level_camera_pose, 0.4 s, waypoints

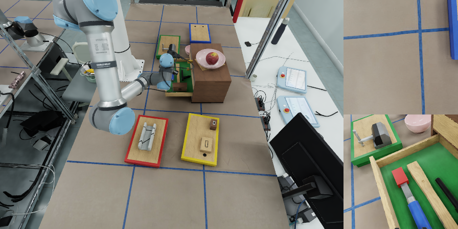R -6 863 976, 5 80 60, 92 20 -35, 33. L 147 774 1955, -4 99 10, -13 10 -99, 88. Camera 1006, 1 82 57, 100 -1 0
R499716494505580560592520465033 L537694739496599510487510401088

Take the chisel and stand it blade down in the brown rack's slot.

R507721486485577563598517502033
